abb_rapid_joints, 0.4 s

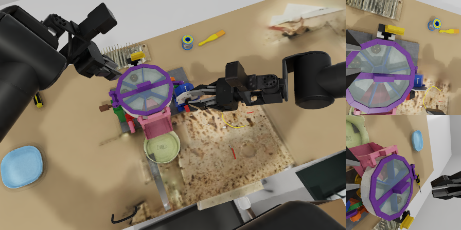R joints 66 -117 -25 -118 -69 -18 2, 414 -134 199, 43 76 -48, 88 -47 5, 27. L joints -89 29 -86 -77 35 45 -62, 557 56 255, 0 -47 -89, -100 -7 4, 26. Camera 167 39 822, 33 -14 -93, -38 -92 0
T_ROB_R: MoveAbsJ [65.8,-117.5,-24.7,-117.8,-69.0,-18.1,1.7], vmax, fine, tool0;
T_ROB_R: g_MoveTo 26.6;
T_ROB_L: MoveAbsJ [-88.9,29.1,-85.8,-77.0,35.1,45.5,-61.7], vmax, fine, tool0;
T_ROB_L: g_MoveTo 25.8;

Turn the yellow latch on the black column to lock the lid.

T_ROB_R: MoveAbsJ [68.7,-135.1,-37.0,-94.9,-81.1,-9.6,21.2], vmax, fine, tool0;
T_ROB_R: g_MoveTo 26.2;
T_ROB_L: MoveAbsJ [-78.9,39.8,-75.8,-74.5,41.4,31.0,-55.1], vmax, fine, tool0;
T_ROB_L: g_MoveTo 26.0;
